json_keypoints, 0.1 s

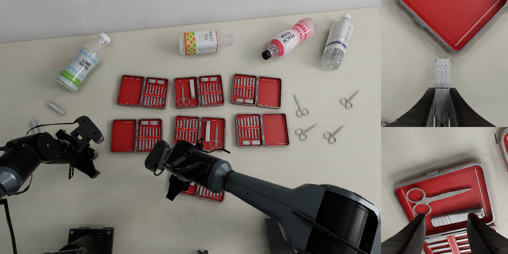R 178 13 57, -8 1 -100, 81 -58 -7, 42. L 260 288 56, 5 -10 -99, -79 -62 2, 13. Camera 156 -4 702, 24 -1 -97, -9 -100 -1
{"right": {"points": [187.9, 12.2, 176.1, 152.6, 30.9, 58.8, 203.4, -5.0, 54.3]}, "left": {"points": [253.9, 299.9, 175.4, 247.3, 278.2, 56.4, 272.9, 298.3, 55.8]}}

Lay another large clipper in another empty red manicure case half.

{"right": {"points": [194.5, -21.9, 181.3, 165.7, -3.3, 62.0, 208.0, -50.1, 61.2]}, "left": {"points": [259.2, 289.4, 178.5, 259.2, 271.4, 59.4, 273.7, 285.3, 59.0]}}
